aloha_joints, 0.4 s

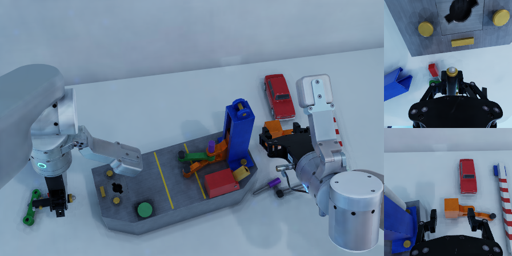R joints 48 38 -65 -102 86 22 -60, 567 -124 105, 83 4 -56, 5 -100 1, 50. L joints -102 26 128 -64 -30 31 -65, 515 275 51, -1 15 -99, -100 -6 0, 16. Camera 193 86 731, 54 -7 -84, -13 -99 0
[-1.783, 0.448, 2.243, -1.123, -0.525, 0.533, -1.134, 0.22, 0.840, 0.662, -1.128, -1.785, 1.495, 0.388, -1.047, 0.71]

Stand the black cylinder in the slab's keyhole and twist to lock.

[-1.817, 0.576, 2.189, -1.283, -0.561, 0.624, -1.002, 0.00, 0.840, 0.662, -1.128, -1.785, 1.495, 0.388, -1.047, 0.70]
